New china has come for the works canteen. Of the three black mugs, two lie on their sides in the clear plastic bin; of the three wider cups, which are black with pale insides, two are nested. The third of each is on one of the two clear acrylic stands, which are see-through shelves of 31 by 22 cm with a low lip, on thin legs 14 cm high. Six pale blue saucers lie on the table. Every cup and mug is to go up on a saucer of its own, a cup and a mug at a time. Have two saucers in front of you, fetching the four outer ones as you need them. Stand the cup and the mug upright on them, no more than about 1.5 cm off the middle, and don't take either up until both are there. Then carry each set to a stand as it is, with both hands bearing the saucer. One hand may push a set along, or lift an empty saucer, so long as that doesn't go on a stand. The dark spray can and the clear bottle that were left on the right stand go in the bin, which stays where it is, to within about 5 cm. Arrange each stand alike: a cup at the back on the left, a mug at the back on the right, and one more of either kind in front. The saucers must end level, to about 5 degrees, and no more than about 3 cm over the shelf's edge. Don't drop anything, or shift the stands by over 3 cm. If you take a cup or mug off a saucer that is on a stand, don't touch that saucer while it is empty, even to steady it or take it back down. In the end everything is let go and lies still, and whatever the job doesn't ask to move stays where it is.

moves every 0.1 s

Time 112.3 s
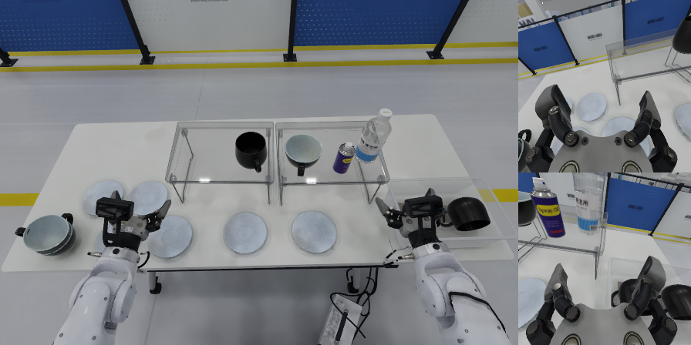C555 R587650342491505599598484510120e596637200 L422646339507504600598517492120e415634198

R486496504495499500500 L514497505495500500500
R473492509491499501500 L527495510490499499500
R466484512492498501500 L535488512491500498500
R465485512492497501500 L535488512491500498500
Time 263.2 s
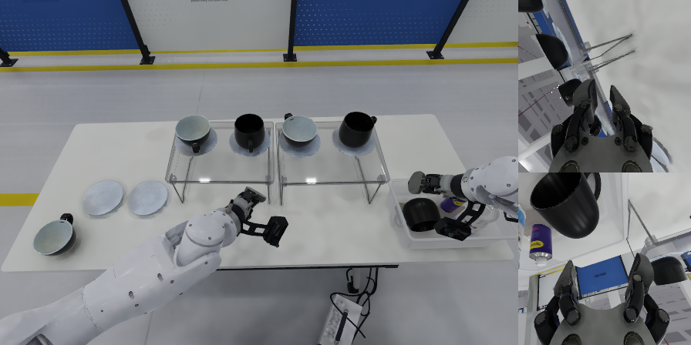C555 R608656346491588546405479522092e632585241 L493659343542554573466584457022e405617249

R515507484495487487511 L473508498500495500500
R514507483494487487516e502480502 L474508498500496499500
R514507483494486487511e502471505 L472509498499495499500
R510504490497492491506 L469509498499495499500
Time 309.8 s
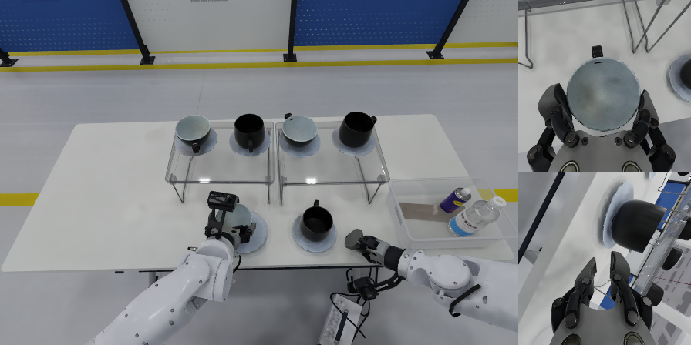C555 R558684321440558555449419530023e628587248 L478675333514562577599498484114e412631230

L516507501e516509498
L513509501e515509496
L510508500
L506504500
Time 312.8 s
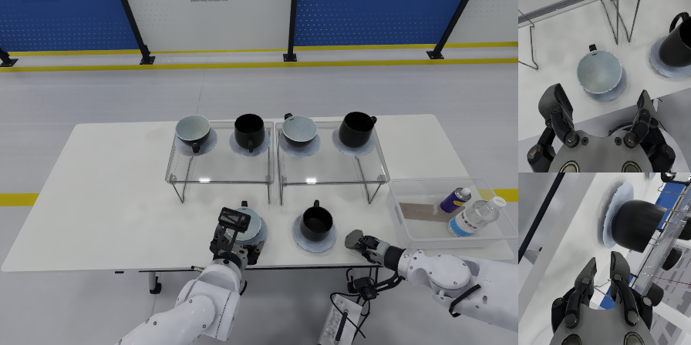C555 R558684321440558555449419530023e628587248 L484668319518558579595511471112e409631224

L513498499507514511492
L512499502507513511489
L513500502507513511493
L513500502507514511489
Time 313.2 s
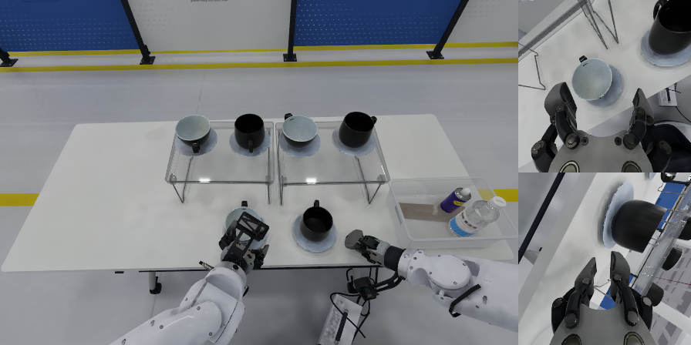C555 R558684321440558555449419530023e628587248 L490668319525554580584529454098e407629228

L512500502507514511493
L511500502507513511489
L511501502507513511493
L511502502508513511489
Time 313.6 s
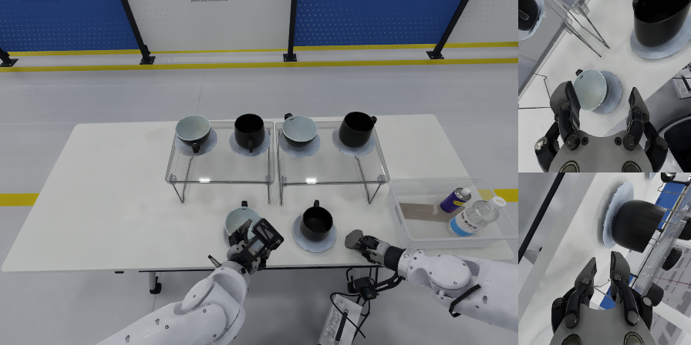C555 R558684321440558555449419530023e628587248 L495668320533551580568546443085e406627232

L511503502508513511493
L511505501507514512489
L510505502507514512493
L509505502507513511490
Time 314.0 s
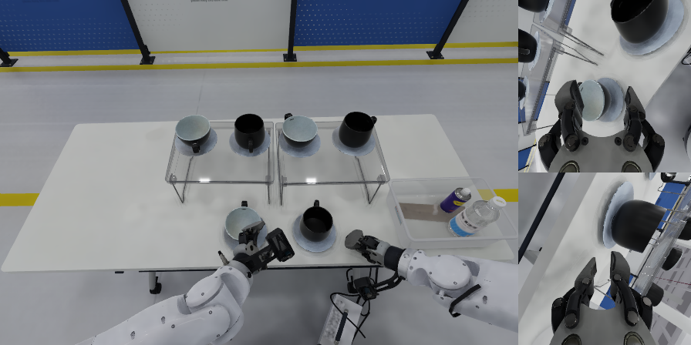C555 R558684321440558555449419530023e628587248 L499670320540550577546562436073e405625236

L509506502507513511493
L509507502507514511489
L509507502507514511492
L508508502507513511489
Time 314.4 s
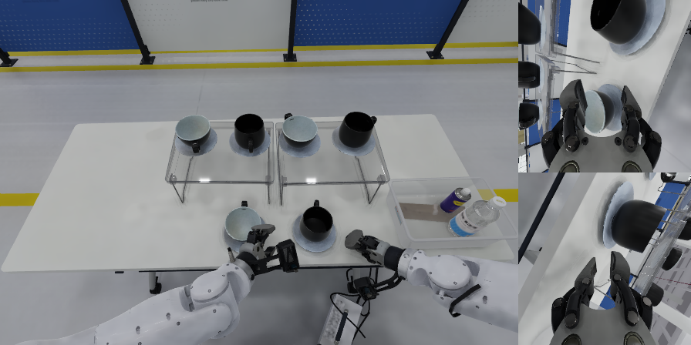C555 R558684321440558555449419530023e628587248 L503673320547550573522574436060e405622240

L508508502508513511493
L509509502507514511490
L510509501507514511493
L509508502508513511489e505498508
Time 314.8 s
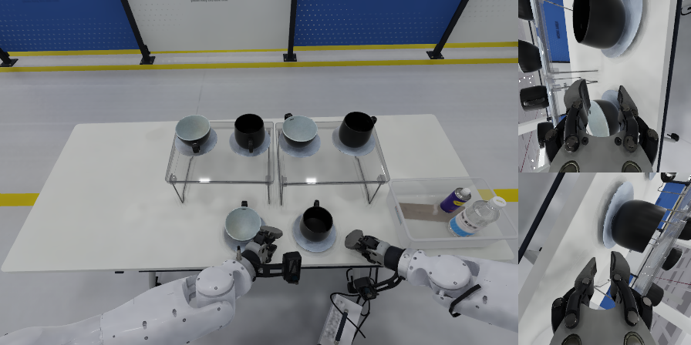C555 R558684321440558555449419530023e628587248 L506677321553551568496582442047e406620245

L510508501507514511493e505498508
L510508501506514511489
L509508502507513511493
L506505502505507506500
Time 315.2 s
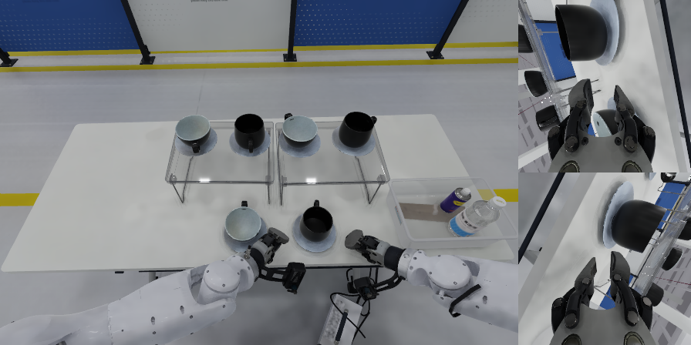C555 R558684321440558555449419530023e628587248 L510680321557553563475584451036e408619248

L505504501504507505493
L507504500504509507493
L506505501504509507495
L507504501504508506492
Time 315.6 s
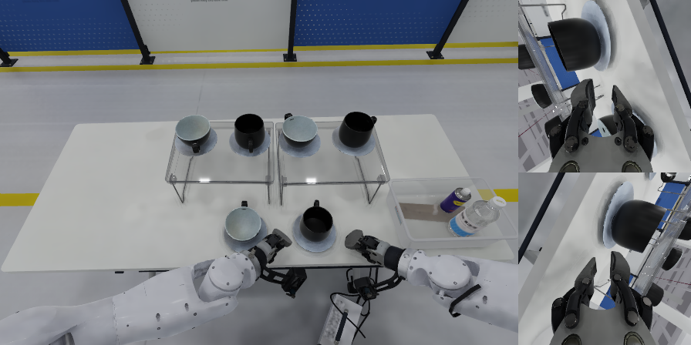C555 R558684321440558555449419530023e628587248 L512683321559556559461583460027e409618252

L505505502504508507493
L507504501505508506500
L505503501504506505500
L503502500501503502500
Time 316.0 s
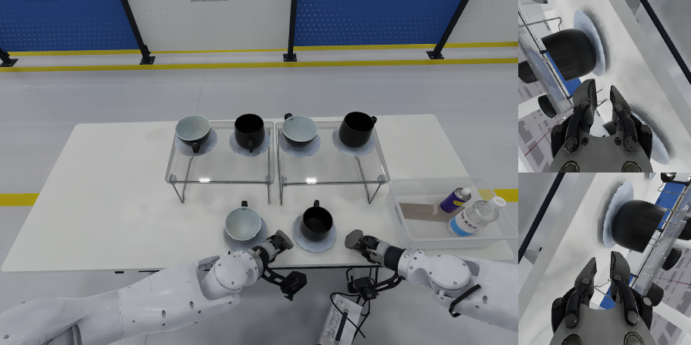C555 R558684321440558555449419530023e628587248 L513685321560558556451581468022e411617255

L502499501
hold
hold
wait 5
R494508502 L506508502
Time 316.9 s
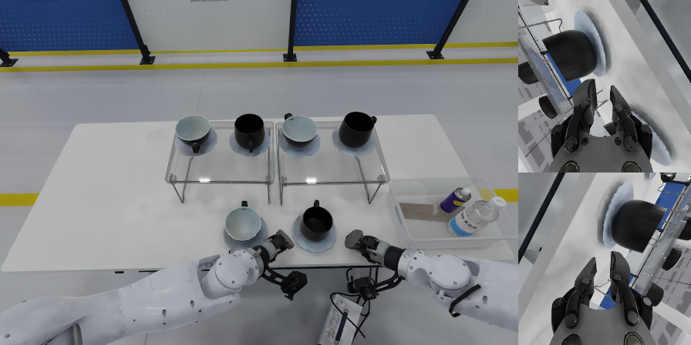C555 R558685321440558555449419530023e628587249 L514685322560557556451582469022e412617255

R489515504 L511516504501501500500
R491511503 L507514501
R492507504 L506511502
R490505506 L510507504
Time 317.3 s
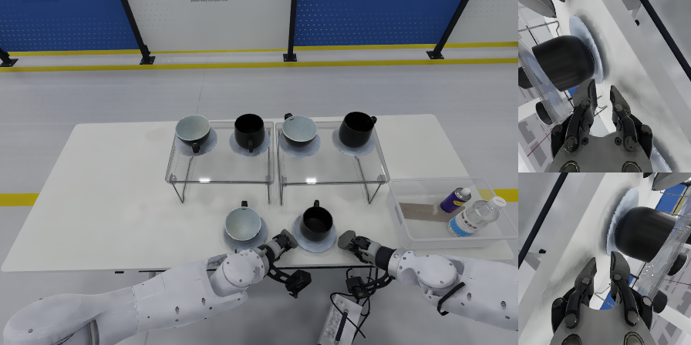C555 R555689322440558555449420530023e625590252 L517689323560557556451582470022e416618256

R488505506 L512506503
R494503504 L506504502
R496502503 L505502502
R495501503 L505502502
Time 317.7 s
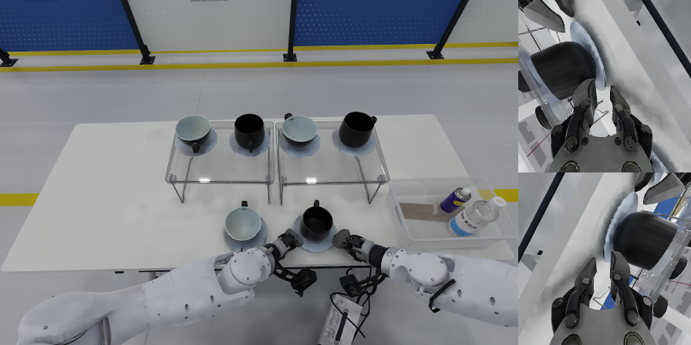C555 R551690324440558555449419529023e623591255 L521690325561557556451582470022e420620257

R493501504 L507501502
R494500503 L505501503
R496503503500500501477 L504503502500500500478
R496505502500500501477 L503505502500500500478
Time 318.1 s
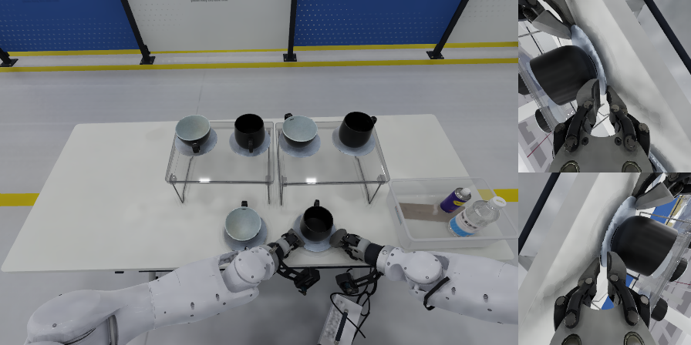C555 R549691325440558555449419529009e621592256 L523691326560557556451582470008e422620258

R497504501500500500489 L503504501500500500490
R497502500 L502502499
R497502498 L502501498
R497502498 L502501497
R497502498 L502501497
R497502498 L502501497
R497502498 L502501497
R497502498 L502501497
R497502497 L502500497
R497502497 L502500497
R497502498 L502501497
R497502498 L502501498
R497502498 L502500498
R497502497 L502500498
R497502497 L502500498
R497502498 L502500498
R497493497 L502492497
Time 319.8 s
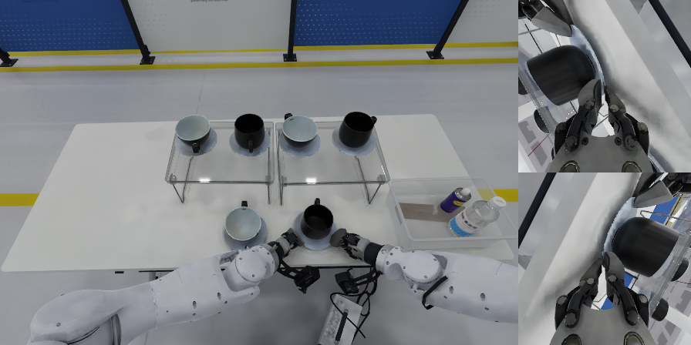C555 R549691325440558555449419529006e621592256 L523692326560557556451581470005e423620258

R496485497 L502484497
R496473495 L501472496
R496463495 L501462496
R496460489 L502459489
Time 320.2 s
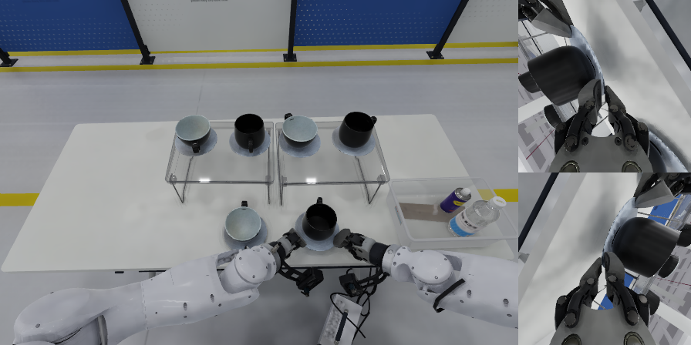C555 R550682322440559554448420530006e626587251 L524682322560558555450581469005e418618258

R496459484 L502459484
R496459481 L502459482
R496459482 L502458482
R496458482 L501458482
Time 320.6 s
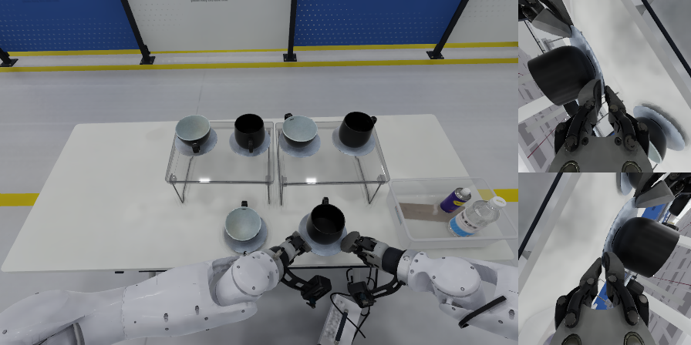C555 R550667313440559554448420531006e633580239 L524668314560558555450581469005e413616257

R497458482e513491462 L502458483501499499496
R499457490 L504457490e498501497
R500455498 L506456498e501500501
R502464513 L508464513
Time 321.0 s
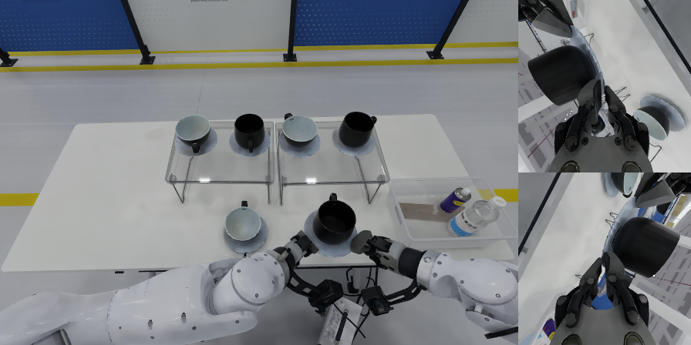C555 R552653310441559554449420531006e637577227 L526653310559559555450580468005e413615257

R504473524502499501496 L509474524
R505483532 L510484532
R505490536 L510491536
R505492538 L510493538
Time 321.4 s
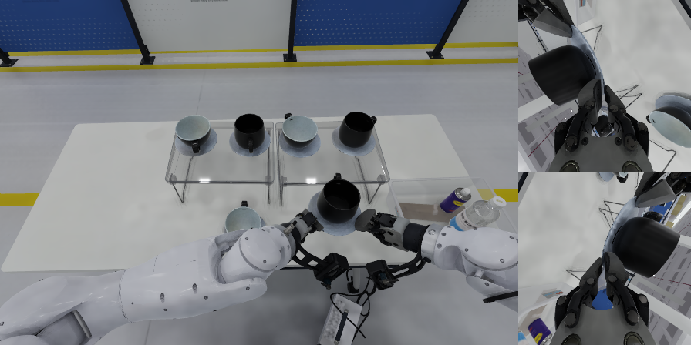C555 R555649322440559554448420531006e636576232 L529649322559559555450581468005e417613262

R503492527 L507493527
R502492527 L507493527
R504495533501498501496 L508496533501499499496
R505493539 L509494539
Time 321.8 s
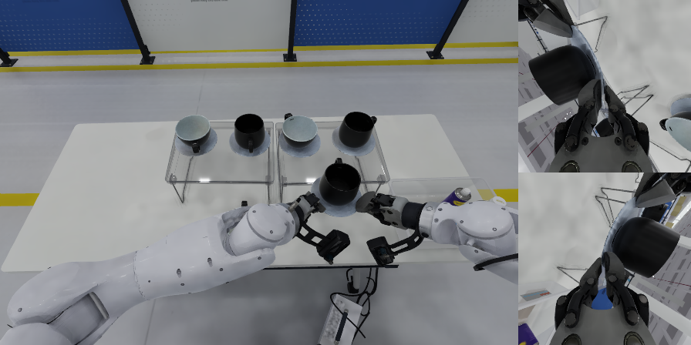C555 R558649333440559553448420530006e634576240 L532649334559558556450581468005e422610267

R502493527e494506514 L507494527
R502495527e493508514 L506496528
R502499532 L507499533
R503498537 L507498537
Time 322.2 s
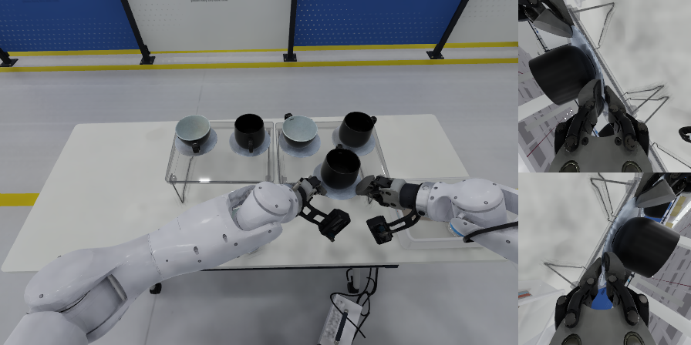C555 R560649344440559553448420530006e631578246 L534649344559558556451581468005e428607271

R501497526 L505497527
R499500520 L503500521
R497504519 L502504520
R496502514 L501502515
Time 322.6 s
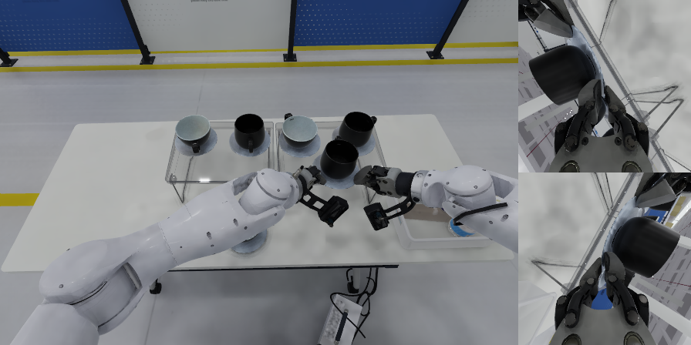C555 R561651353440559553448420530006e626579253 L535651354559558556451581468005e434605274

R496502511 L501502512
R496503510 L501503511
R496503509 L500503510
R496503507 L500503507
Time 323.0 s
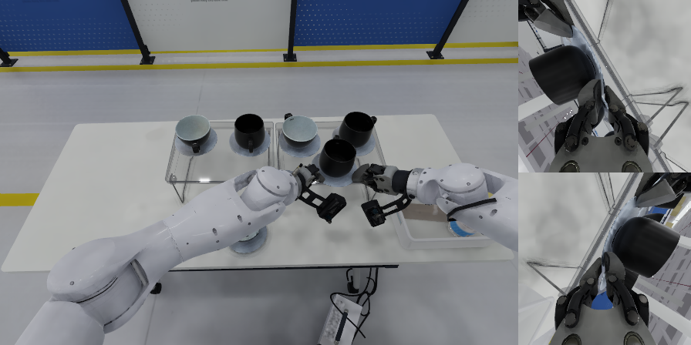C555 R561654356440559554448420530006e624581256 L535654357559558556451581468005e436605274

R496503505 L501503506
R496503503 L501504504
R496502502 L500502503
R495500501 L500500502
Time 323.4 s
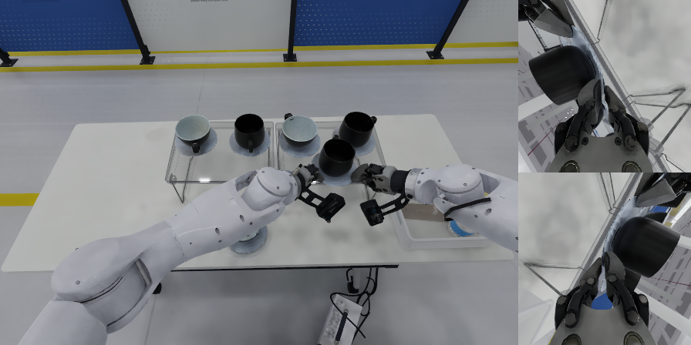C555 R561655358439558554448420529006e623582257 L535656358559557557451581469005e437605274

R495499500
R498497498500499501518 L498497500500499500518
R500495497500499501518 L496495498500499500518
R500496498500500501513 L495495501501499500513
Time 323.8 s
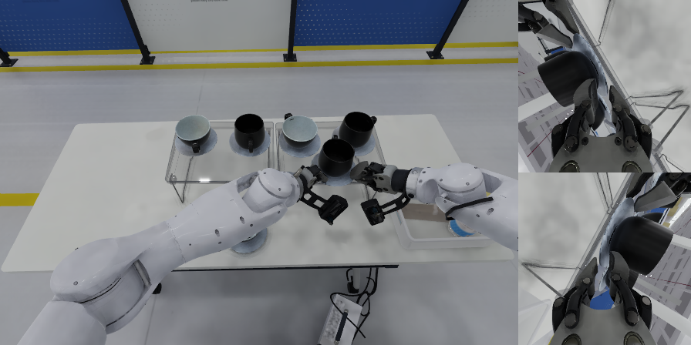C555 R561654357438557554449419528021e623581257 L536655356560557556451581469020e437605274

L492498506
L493499506
L493499506
L494499506
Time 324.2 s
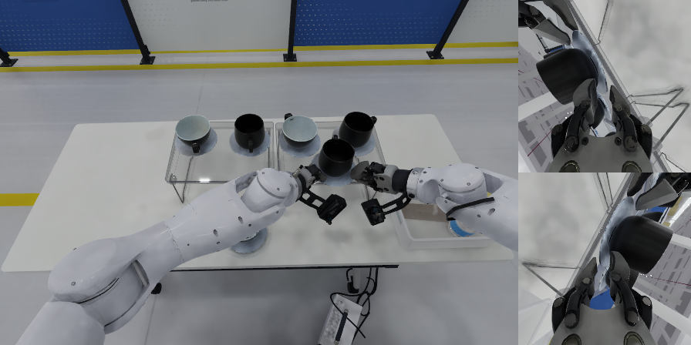C555 R561654357438557554449419528021e624581257 L536655356559557556451581469021e436605274

L496499504
L497499503
L498500502
hold
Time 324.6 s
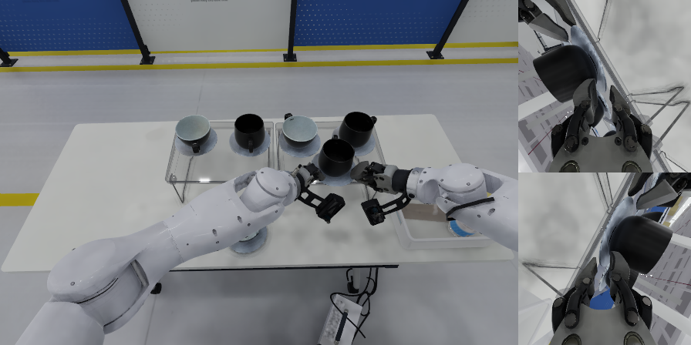C555 R561654357439557554449419529021e624581256 L534655357559557557451581469021e435605274

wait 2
R507496496 L492495497
R514492492 L485490493
R518479490 L479480488
R515467488 L477473484
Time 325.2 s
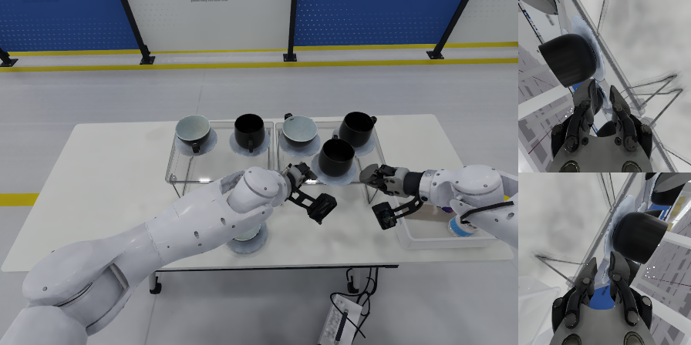C555 R567650353439559553449420530022e627579252 L527649354558558558451581468021e427604272

R496476490 L477480483
R480492491 L480490481
R471506488 L478499477
R472512488 L475500475499501499500
